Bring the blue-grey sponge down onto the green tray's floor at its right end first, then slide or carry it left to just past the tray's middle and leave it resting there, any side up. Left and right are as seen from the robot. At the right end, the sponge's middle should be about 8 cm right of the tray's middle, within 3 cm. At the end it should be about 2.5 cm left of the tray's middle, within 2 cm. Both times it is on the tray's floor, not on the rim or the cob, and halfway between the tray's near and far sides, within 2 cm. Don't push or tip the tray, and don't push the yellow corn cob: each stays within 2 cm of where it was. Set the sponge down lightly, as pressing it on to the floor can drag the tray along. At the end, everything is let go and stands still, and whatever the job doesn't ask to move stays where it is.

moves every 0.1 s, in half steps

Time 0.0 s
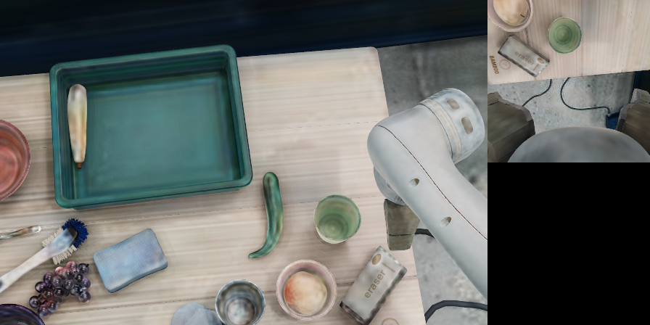C569 R552777343500599512503512401138e573680250

R486502499500498500460
R470504496500498500460
R436510493498494500461
R412514491498492500480
R388516490498488500492
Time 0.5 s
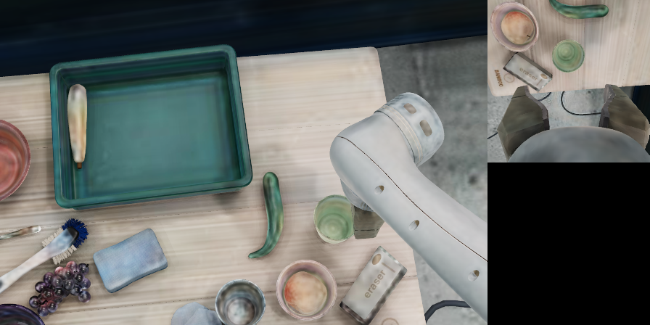C569 R539779341500599510506510401086e570679254

R381516487498486500500
R374518489496482500500
R375518487496482500500
R373520485496482500500
R375520485496482498500
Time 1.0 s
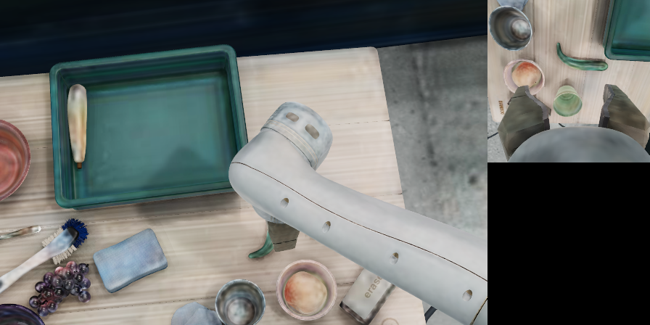C569 R508784338499600507519507402086e562680267

R375520485494482498500
R373522485494480500500
R373522485496480500500
R375522483496482500500
R375526483494482500500
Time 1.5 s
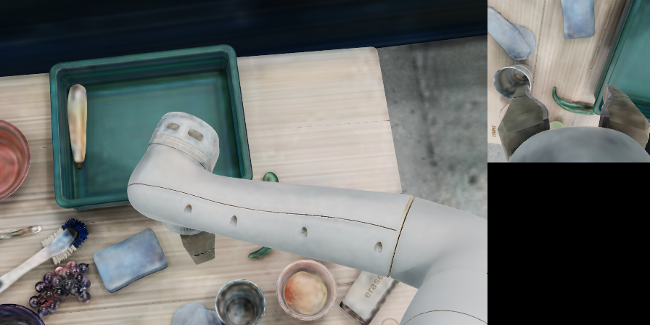C569 R477789334499600503534503406086e548685285

R375530485494484500500
R385552485496486500500
R399572484496486500500
R431590487496490500500
R454596493498494500500
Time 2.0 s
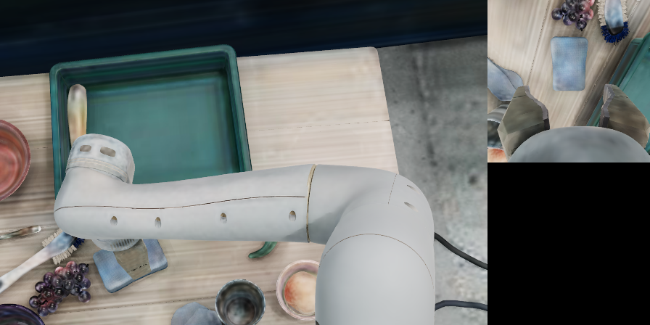C569 R453805332499600500543501410086e532695302

R480586495
R490572493
R498550496
R500536496
R500518500
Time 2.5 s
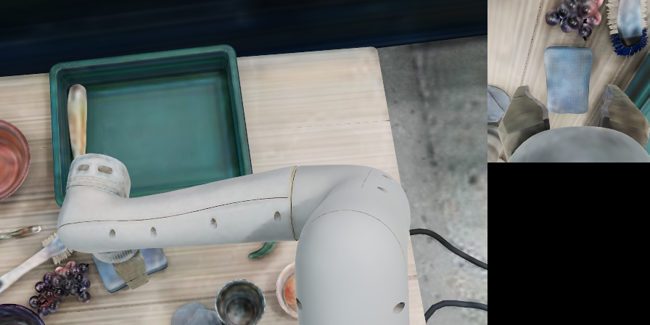C569 R451818331499600500544500410086e528703309

R502508498
hold
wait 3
R502508504
R502516506
R500526504
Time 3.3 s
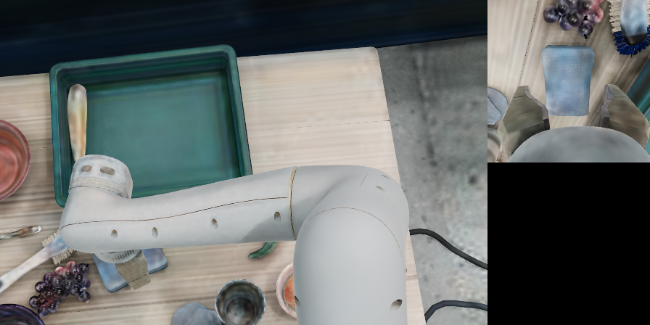C569 R451821332499600500544500410086e528704309

R500530502
R500528500
R498526500
R498518500
R498512500
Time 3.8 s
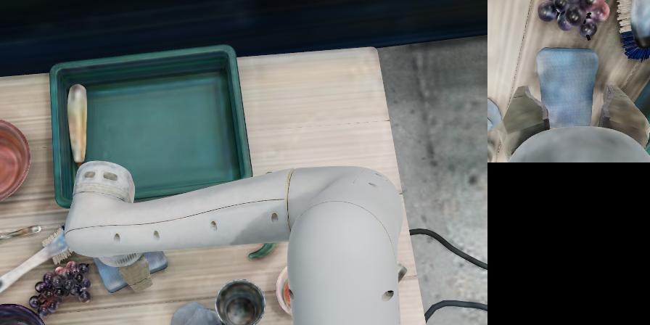C569 R451827332499600500544500410086e527708311

R498504502
hold
hold
hold
R500500500500500500460
R500500500500500500460
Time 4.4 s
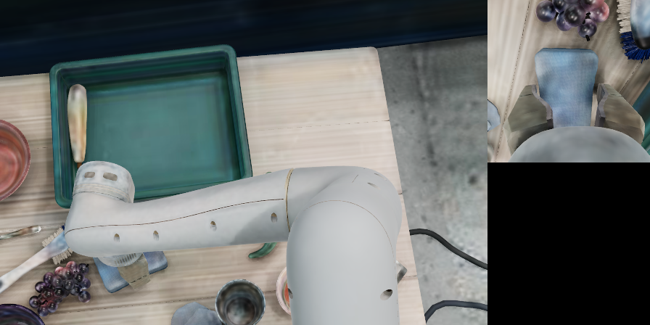C569 R451827332499600500544500410063e527708312

R500500500500500500460
R500500500500500500460
R500500500500500500460
R500500500500500500460
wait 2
R500486500
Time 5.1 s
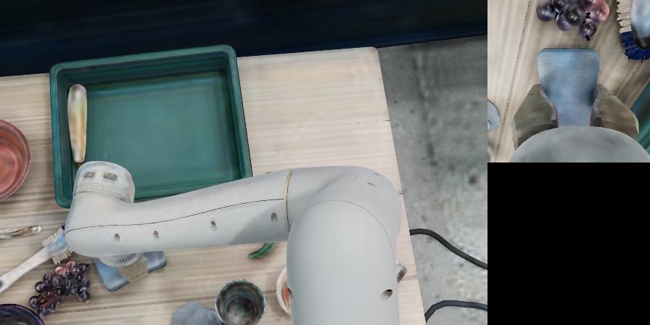C569 R451827332499600500544500410055e527707311

R500474500
R500442500
R500418500
R505392516502482500490
R510380529502464500490
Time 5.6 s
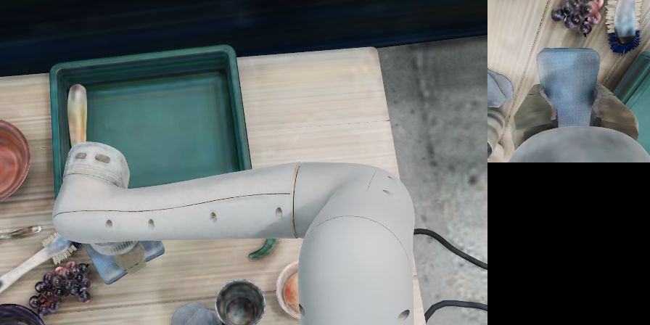C569 R452809333500600499553499416055e529699306

R525400564502456500490
R539428593500448500490
R550464606500446500490
R550488608500444500490
R552502606500444500490
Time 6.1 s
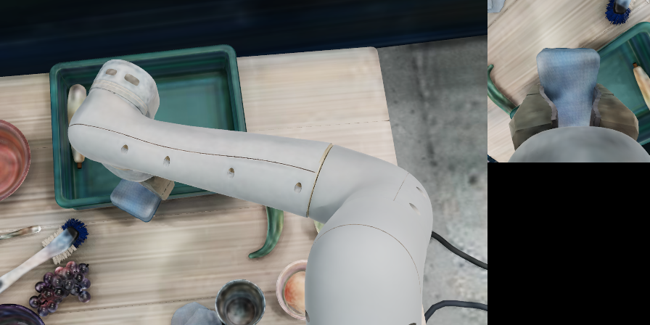C569 R462796358500600500589500455054e531697305

R548504604500444500490e487512519
R550506608500446500490e478514522
R548506616500446498490
R544540604500452498490
R537570591500456500490
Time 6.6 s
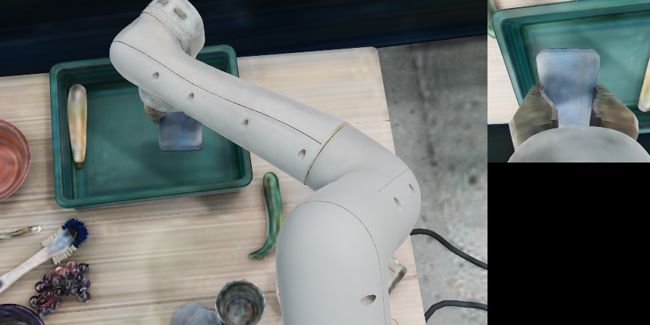C569 R474800387500600500600500506054e527704311

R526594554498476500490
R512602525
R504590506e484536521
R502574500e487526515
R502548498
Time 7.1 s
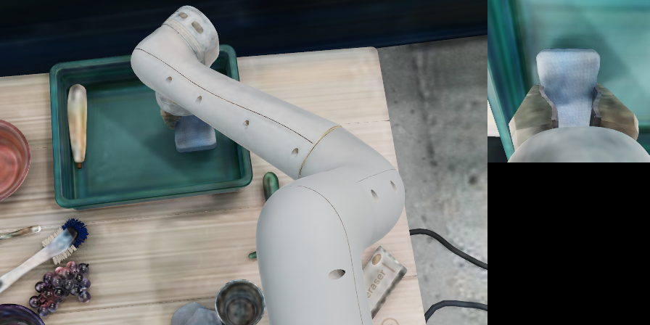C569 R477821393500600500599500511054e523715317

R502534496
R500516498
R500506498
hold
hold
R502502496
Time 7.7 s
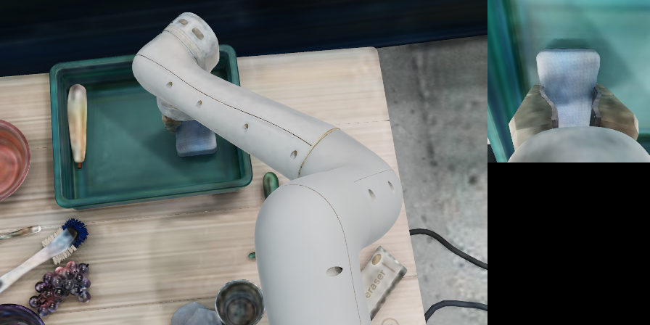C569 R477824393500600500599500512054e523717318

R502504494
R505504492
R505504492
R505502492
R504502494
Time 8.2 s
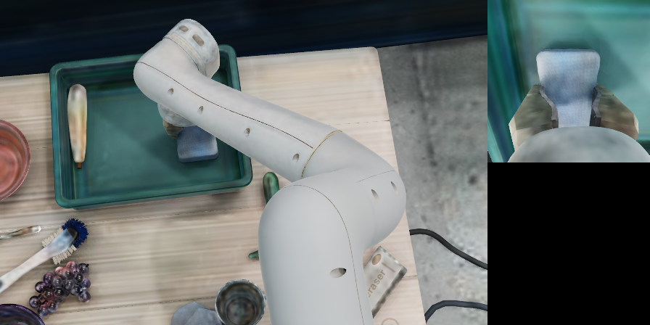C569 R477826391501600500599499512054e524717318

R504504498
R502506500
R502508498
R502506498
R502508500
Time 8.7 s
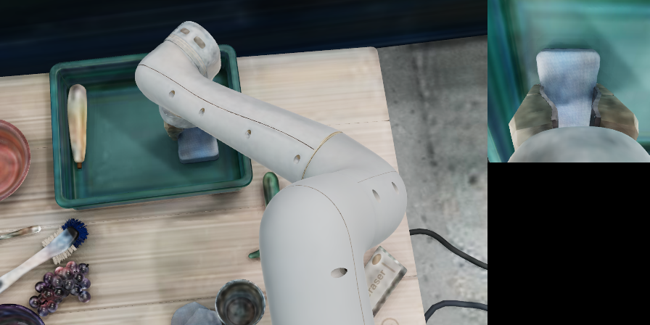C569 R478827391500600500599500512054e524718318

R502510500
R502512498
R500500500
hold
R500500498
hold
R494494498
R486490497
R458490493
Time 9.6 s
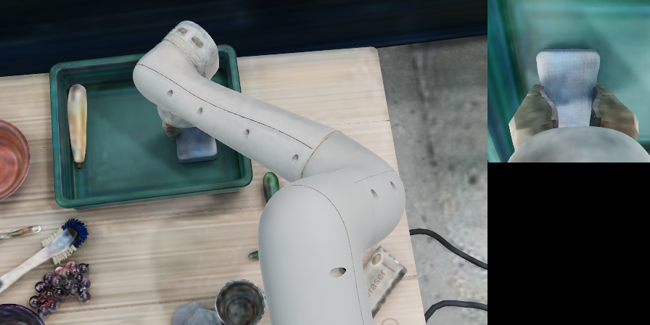C569 R476826391501600500599499511054e523717318

R435492489
R415494488
R411494487
R419498490
R431502489
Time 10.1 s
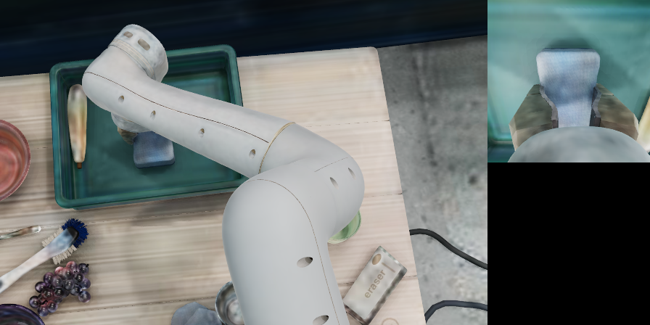C569 R457826388500600500599500511054e513718321

R456506493
R472506496
R490504499
R496502498
hold
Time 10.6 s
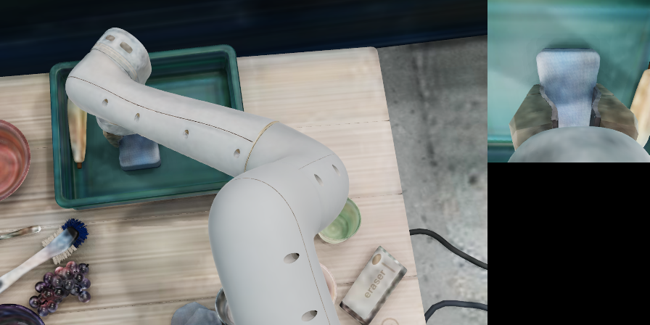C569 R452826387500600500599500511054e509719322

hold
R500498498500500500536
R500498498500500500536
R500488500500500500529
R500478502500502500510
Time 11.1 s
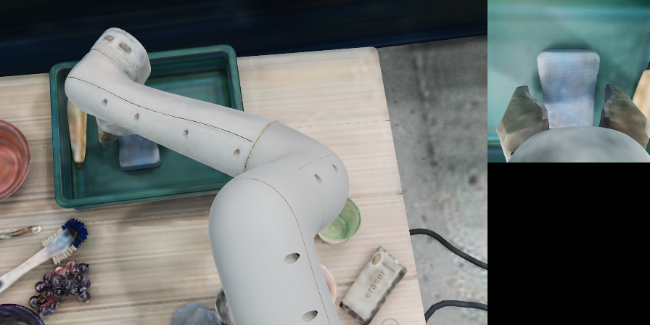C569 R452825387501600500599499511088e509717321

R500454500
R498434500
R504406500
R512390499
R529392494
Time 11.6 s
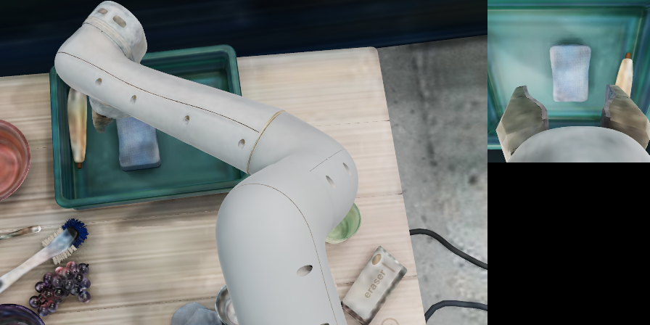C569 R454805386501600499599499511089e512708318

R539404487
R537432489e524444472
R527456494e512456479
R516480499
R502492500
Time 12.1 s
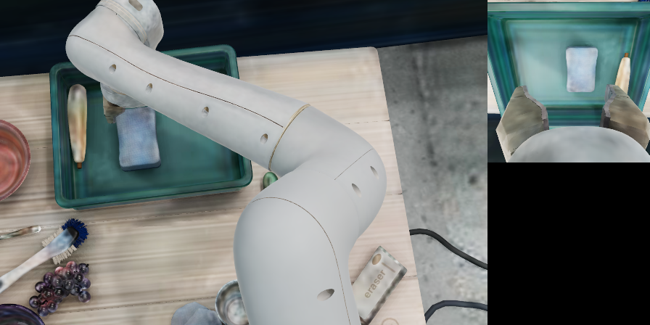C569 R460793384500600500599500511089e516698312

hold
hold
hold
hold
hold
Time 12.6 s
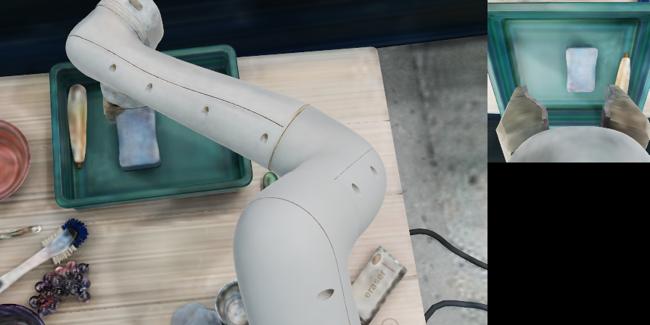C569 R460793384500600500599500511089e516698312

hold
hold
hold
hold
hold
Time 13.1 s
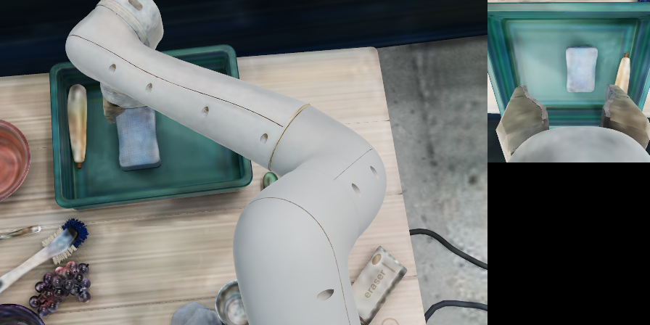C569 R460793384500600500599500511089e516698312

hold
hold
